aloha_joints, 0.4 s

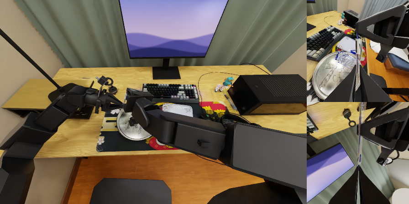R joints -123 42 109 -120 27 29 21, 586 -55 266, 79 59 -13, -47 73 49, 2. L joints 73 -30 -55 94 107 -10 -59, 560 -13 197, 0 -93 -38, -92 -15 37, 7. Torso joints 197. Base. Camera 298 -163 594, 58 2 -81, 3 -100 0
[1.278, -0.524, -0.953, 1.646, 1.864, -0.173, -1.022, 0.07, -2.138, 0.725, 1.895, -2.093, 0.472, 0.509, 0.374, 0.02, 0.197, 0.000, 0.000, 0.000]

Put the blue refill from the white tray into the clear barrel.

[1.278, -0.524, -0.953, 1.646, 1.864, -0.173, -1.022, 0.00, -2.138, 0.731, 1.885, -2.087, 0.451, 0.501, 0.378, 0.01, 0.197, 0.000, 0.000, 0.000]
